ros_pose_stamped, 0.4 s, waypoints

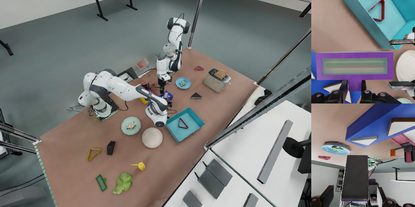R 442 -45 253, -55 74 -39, -79 -61 -6, 69. L 374 -13 241, 32 -22 -92, 55 -75 37, 22. Camera 871 -572 1204, -40 38 -83, 68 73 0
right_pose: {position: {x: 0.4421, y: -0.0452, z: 0.2532}, orientation: {x: -0.756, y: 0.349, z: 0.485, w: 0.267}}
right_gripper: {position: 0.0695}
left_pose: {position: {x: 0.3736, y: -0.0132, z: 0.2411}, orientation: {x: 0.927, y: 0.319, z: 0.117, w: 0.158}}
left_gripper: {position: 0.0216}

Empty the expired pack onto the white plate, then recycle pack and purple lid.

right_pose: {position: {x: 0.4327, y: -0.0246, z: 0.2397}, orientation: {x: -0.751, y: 0.369, z: 0.487, w: 0.250}}
right_gripper: {position: 0.0699}
left_pose: {position: {x: 0.3736, y: -0.0132, z: 0.2411}, orientation: {x: 0.927, y: 0.320, z: 0.118, w: 0.159}}
left_gripper: {position: 0.0000}
